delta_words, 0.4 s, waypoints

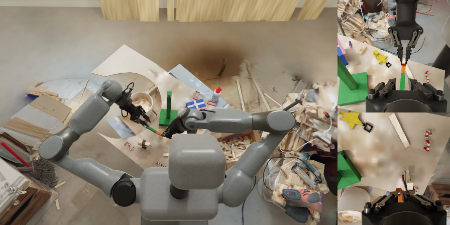R -41 1107 448, -48 87 12, -40 -10 -91, 11. L -118 1037 487, 58 78 -24, -31 -6 -95, 28. Camera 1295, 0 88 47, 100 1 0

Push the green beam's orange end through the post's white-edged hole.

R right 4 up 15 away 9 tipaway 2 ccw 5 close 11 L left 1 down 1 tipaway 0 close 1
